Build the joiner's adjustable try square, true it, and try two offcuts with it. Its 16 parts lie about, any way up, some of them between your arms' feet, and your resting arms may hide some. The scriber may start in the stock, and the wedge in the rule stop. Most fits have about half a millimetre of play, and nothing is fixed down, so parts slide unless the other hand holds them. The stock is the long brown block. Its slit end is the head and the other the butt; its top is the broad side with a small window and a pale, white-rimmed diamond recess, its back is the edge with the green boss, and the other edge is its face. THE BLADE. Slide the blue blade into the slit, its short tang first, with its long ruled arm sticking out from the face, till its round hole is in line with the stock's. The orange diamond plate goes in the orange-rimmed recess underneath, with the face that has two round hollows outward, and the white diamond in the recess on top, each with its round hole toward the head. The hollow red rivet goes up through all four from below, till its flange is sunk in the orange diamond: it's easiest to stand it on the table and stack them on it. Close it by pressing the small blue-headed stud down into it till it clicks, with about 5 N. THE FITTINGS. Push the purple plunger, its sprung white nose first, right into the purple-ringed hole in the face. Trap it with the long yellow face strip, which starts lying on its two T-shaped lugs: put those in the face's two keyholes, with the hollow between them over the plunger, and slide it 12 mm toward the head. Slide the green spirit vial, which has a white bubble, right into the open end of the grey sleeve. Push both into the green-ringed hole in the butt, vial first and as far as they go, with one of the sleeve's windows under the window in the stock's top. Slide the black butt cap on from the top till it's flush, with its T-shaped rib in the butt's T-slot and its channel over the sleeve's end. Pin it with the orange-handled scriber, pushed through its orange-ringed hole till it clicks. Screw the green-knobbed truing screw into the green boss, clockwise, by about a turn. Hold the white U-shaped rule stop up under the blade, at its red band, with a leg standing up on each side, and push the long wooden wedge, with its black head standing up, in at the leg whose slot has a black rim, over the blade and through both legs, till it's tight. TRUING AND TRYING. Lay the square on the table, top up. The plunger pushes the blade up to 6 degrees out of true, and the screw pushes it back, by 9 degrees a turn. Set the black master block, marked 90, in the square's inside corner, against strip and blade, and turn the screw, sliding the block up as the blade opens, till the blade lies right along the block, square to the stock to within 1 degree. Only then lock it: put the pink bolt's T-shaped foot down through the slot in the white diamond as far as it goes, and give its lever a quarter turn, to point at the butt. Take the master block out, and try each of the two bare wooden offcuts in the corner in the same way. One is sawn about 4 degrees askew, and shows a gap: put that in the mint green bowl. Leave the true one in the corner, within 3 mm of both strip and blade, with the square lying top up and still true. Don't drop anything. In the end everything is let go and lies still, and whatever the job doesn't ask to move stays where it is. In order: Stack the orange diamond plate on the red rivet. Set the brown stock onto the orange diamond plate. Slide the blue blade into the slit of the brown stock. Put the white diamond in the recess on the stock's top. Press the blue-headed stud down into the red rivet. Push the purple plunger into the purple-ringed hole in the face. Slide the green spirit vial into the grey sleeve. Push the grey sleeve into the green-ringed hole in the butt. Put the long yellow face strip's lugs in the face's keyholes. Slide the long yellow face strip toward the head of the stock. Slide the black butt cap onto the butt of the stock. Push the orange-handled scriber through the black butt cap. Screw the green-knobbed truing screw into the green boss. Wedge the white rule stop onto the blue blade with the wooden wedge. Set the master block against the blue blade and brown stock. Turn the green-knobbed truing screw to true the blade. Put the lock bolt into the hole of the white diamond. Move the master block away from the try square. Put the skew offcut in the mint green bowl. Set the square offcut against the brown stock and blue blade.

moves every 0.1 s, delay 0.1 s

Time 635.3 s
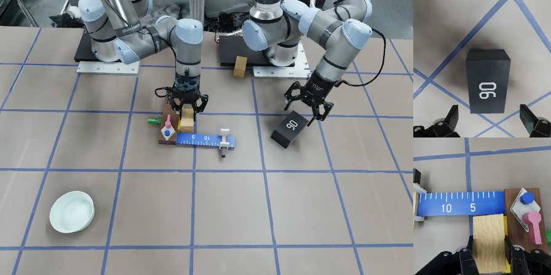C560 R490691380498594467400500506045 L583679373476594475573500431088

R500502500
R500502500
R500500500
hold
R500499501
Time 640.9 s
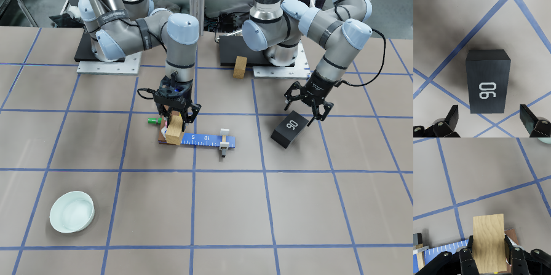C560 R480672355490594468405500530045 L583679373476594475573500431088

R438501419501524500490
R396503386500536500490
R414503412500529500490
R377506393500537500490
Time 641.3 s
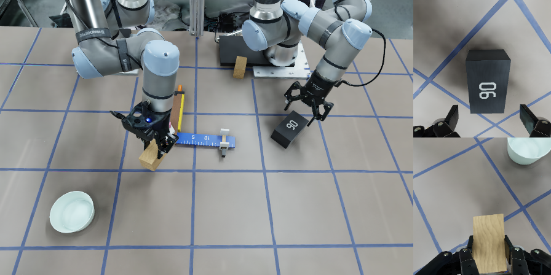C560 R459672329482594472416500555045 L583679373476594475573500431088

R402505421500528500490
R375508414500533500490
R404507439500525500490
R393508440500527500490
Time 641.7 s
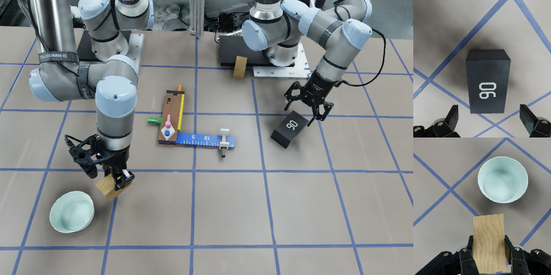C560 R433674308476594477433501574045 L583679373476594475573500431088

R407507453500522500490
R430506467501516500490
R454504480501511500490
R474503490501506500490
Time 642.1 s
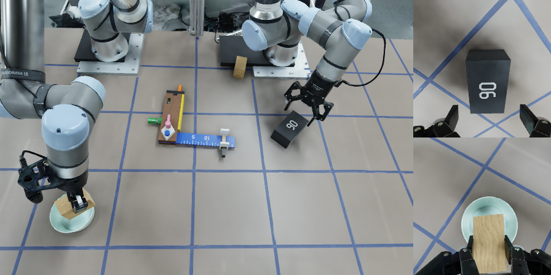C560 R414675299473594481446501584045 L583679373476594475573500431088

R487502496501503500490
R494502498
R497502500
R498502500
